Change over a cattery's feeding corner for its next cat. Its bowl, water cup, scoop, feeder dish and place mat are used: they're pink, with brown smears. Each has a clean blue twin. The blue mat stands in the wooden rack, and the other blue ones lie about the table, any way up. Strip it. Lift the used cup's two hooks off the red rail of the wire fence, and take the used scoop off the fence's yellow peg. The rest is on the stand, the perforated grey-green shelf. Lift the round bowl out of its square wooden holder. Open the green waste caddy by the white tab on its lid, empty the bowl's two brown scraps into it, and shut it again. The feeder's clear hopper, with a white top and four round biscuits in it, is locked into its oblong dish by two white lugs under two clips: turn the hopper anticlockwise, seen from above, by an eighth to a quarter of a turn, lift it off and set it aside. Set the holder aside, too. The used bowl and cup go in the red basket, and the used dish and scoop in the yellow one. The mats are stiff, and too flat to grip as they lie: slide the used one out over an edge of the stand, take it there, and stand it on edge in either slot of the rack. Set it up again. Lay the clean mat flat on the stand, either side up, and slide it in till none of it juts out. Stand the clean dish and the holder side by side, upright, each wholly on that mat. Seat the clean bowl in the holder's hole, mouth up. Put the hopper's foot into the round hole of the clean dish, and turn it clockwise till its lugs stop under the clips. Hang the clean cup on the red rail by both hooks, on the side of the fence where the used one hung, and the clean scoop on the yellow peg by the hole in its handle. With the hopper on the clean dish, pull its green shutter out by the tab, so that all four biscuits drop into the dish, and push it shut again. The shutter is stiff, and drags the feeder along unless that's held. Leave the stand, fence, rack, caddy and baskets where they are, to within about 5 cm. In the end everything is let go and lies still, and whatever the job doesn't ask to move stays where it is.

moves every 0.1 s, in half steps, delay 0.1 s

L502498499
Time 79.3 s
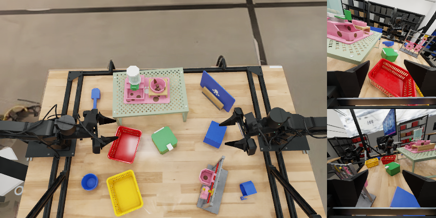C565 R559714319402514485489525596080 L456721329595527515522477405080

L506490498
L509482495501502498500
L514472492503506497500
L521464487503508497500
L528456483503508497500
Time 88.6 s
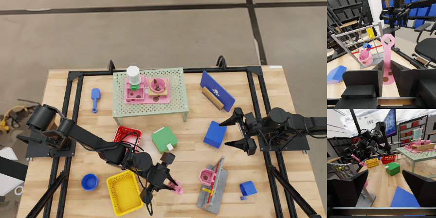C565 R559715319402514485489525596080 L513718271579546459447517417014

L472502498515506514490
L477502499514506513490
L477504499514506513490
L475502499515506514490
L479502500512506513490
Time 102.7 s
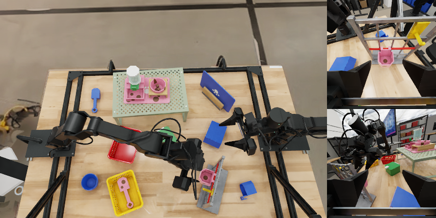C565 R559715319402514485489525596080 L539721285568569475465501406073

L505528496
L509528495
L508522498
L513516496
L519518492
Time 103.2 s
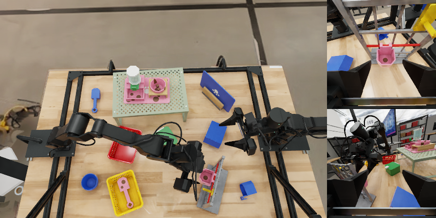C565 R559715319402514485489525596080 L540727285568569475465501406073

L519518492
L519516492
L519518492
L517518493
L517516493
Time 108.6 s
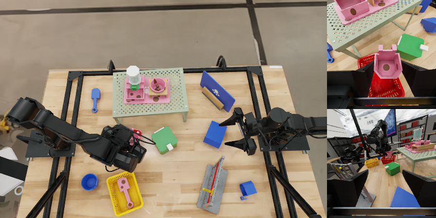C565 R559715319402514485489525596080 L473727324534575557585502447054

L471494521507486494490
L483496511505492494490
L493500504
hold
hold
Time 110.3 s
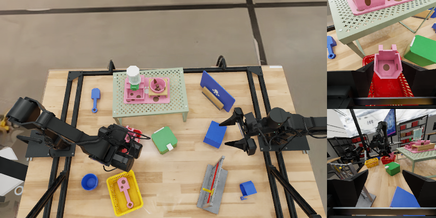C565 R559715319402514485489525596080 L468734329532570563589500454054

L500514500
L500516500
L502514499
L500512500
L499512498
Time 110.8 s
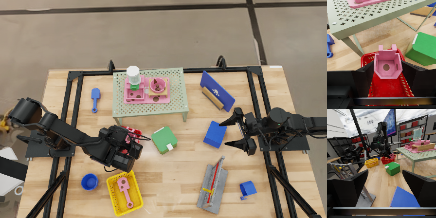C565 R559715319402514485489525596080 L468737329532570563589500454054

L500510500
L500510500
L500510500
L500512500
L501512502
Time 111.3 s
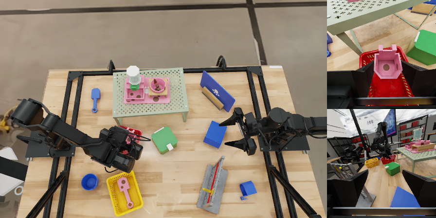C565 R559715319402514485489525596080 L468740329532570563589500454054

L501510502
L500508500
L499510498
L499512498
L502510499
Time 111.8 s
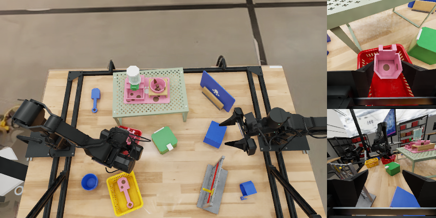C565 R559715319402514485489525596080 L468742329532570564589501454054

L501508502
hold
hold
hold
hold
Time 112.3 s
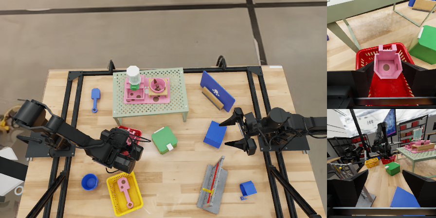C565 R559715319402514485489525596080 L468743329532570563589500454054

hold
hold
L499500498500500500514
L500500500500500500512
L500500500500500500510
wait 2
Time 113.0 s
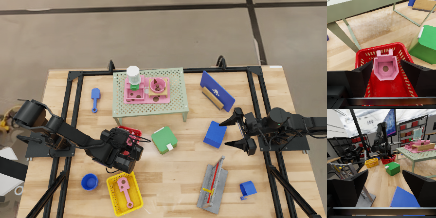C565 R559715319402514485489525596080 L468743329532570563589501454064

hold
L495480491
L490462482
L487454479
L487454479
L492472486
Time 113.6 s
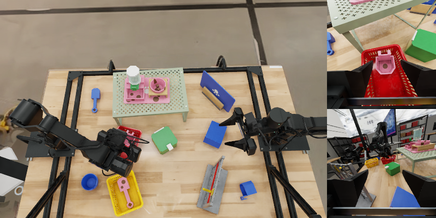C565 R559715319402514485489525596080 L467737326532570564589501454064

L497490497
hold
hold
hold
hold
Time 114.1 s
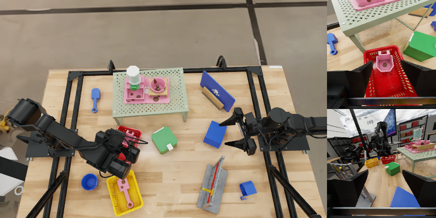C565 R559715319402514485489525596080 L466734324532570564589501454064

R500498500
R497492505500502500500
R495482510500506500500
R492470515502510499500
R487460519501512498500
R482454524501514498500
R474446526501514498500
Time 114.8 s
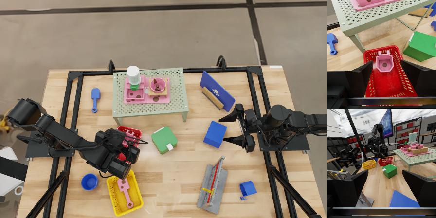C565 R557708322402516492496524597080 L466734324532570564589501454064

R467444531503518497500
R460440535503520497500
R451438539503522497500
R442438542503522497500
R433442543505522494500
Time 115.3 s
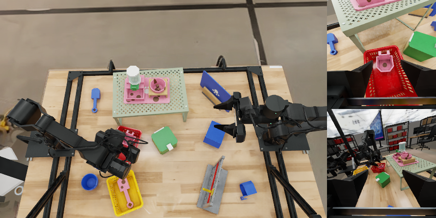C565 R547694331402519508512522597080 L466734324532570564589501454064

R426448547505524494500
R419454549505524494500
R411462551505524494500
R405470553505524496500
R404482556505526496500
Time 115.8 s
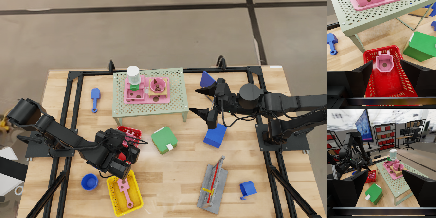C565 R526684343407524528533516593080 L466734324532570564589501454064

R402492556505526494500
R404502556505524494500
R406512557505524494500
R410522556505522494500
R415528552505522496500
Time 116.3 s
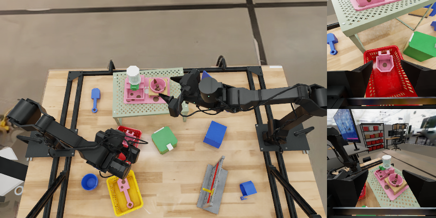C565 R502685357417527548552510585080 L466734324532570564589501454064

R423536550505520496500
R433538547503518497500
R442540542503516497500
R451538538503514497500
R459534529503512497500
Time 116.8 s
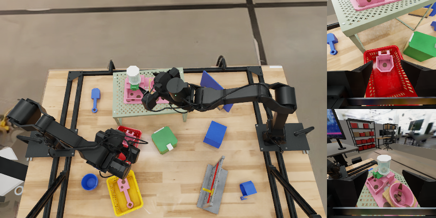C565 R484696369426528562565505576080 L466734324532570564589501454064

R469528524501510498500
R478522519501508498500
R487512512
R495506504
hold
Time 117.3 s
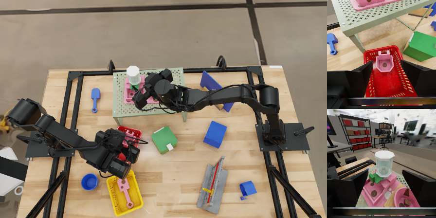C565 R478702374431528567570502571080 L466734324532570564589501454064

hold
hold
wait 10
R493498504501500502488
R489494512501502502488
R482496516501502502492
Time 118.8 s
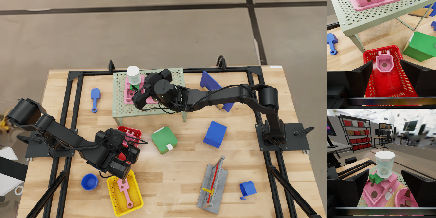C565 R477702374431528567570503571073 L466734324532570564589501454064

R478502519
R485504513
R486504515
R483504520
R486504515
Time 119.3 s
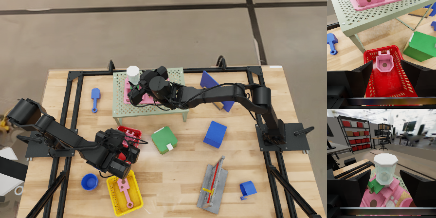C565 R473702379432527568571503570069 L466734324532570564589501454064

R487502512
R485504513
R490502509500500500460
R497500505500500500460
R499498498501498502460
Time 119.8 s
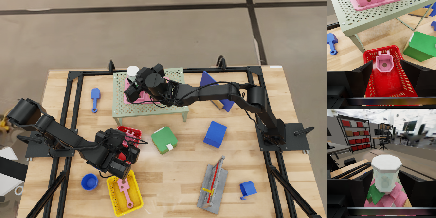C565 R470704382432527568571503571056 L466734324532570564589501454064

R502500499500500500460
R500500500500500500460
R500496500500500500460
R499500498502490499490
R499498498502482501490
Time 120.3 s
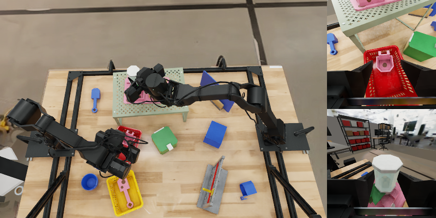C565 R470704382431527567570503571046 L466734324532570564589501454064

R498500499502470499490
R497502497502464499490
R499502496502460499490
R499500496502460499490
R499500496501460498490
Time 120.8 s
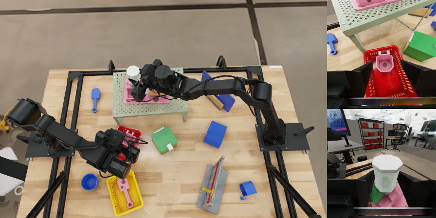C565 R470704381415527546548503588046 L466734324532570564589501454064

R499498496504462499490
R501500496504462499490
R501500496502460499490
R499500496502460499490
R499500496502462499490
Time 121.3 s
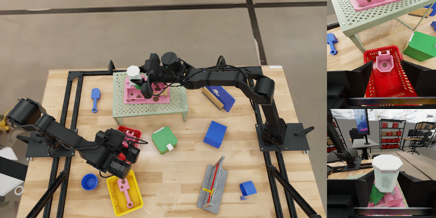C565 R471704380405527515516502599046 L466734324532570564589501454064

R501500496502462499490
R501498498502460499490
R501498496501460498490
R501500496501462498490
R501490498502476499490
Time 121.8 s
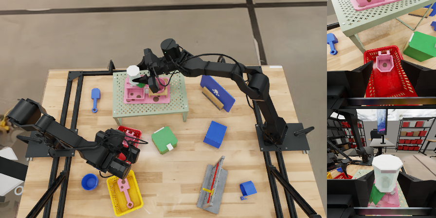C565 R471704379405527483483503598046 L466734324532570564589501454064

R501478498502488499490
R501470498
R502462499
R502466499
R502462499
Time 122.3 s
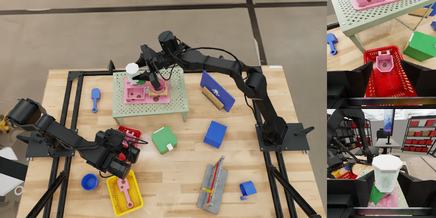C565 R471699379407528475475503597046 L466734324532570564589501454064

R502470499
R502476499
R500484500
R499492498
hold
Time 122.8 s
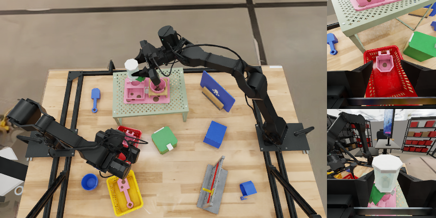C565 R471693379407528475475503597046 L466734324532570564589501454064

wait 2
R503500503
R510504514501502502490
R524508532500506500490
R538510551500512500490
R551512566500516500490
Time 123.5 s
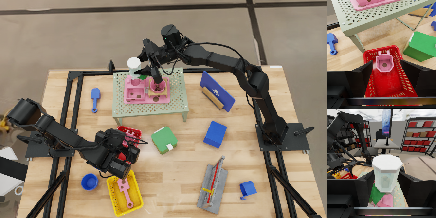C565 R475694383407528477477503597046 L466734324532570564589501454064

R563518573500518500490
R578522581500520500490
R592528585500522500490
R604530584500526500490
R616534581500528500490
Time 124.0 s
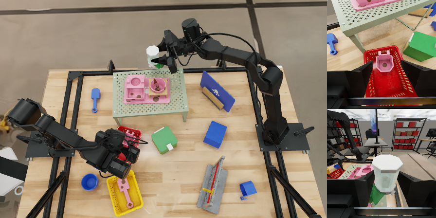C565 R491699400404528492492503600046 L466734324532570564589501454064

R628536575500528500490
R636540566500530500490
R643544554500530500490
R645544540500530500490
R648546527500532500490
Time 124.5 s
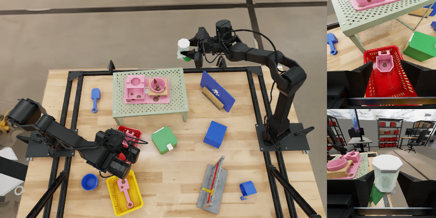C565 R526709418406528519520503598046 L466734324532570564589501454064

R645548511500532500490
R639546498500530500490
R633548490498530501490
R622544476500528500490
R612544469500528500490
